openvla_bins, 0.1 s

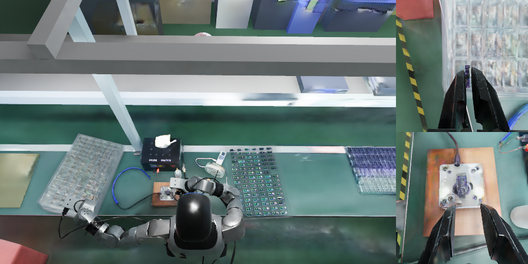R -115 291 1121, -66 35 66, 4 -86 50, 27. L -541 362 1058, -51 31 80, 25 -84 49, 5. Camera 1186, 1 -50 -87

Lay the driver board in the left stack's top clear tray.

128 128 128 128 128 128 79 128 129 128 128 128 128 0
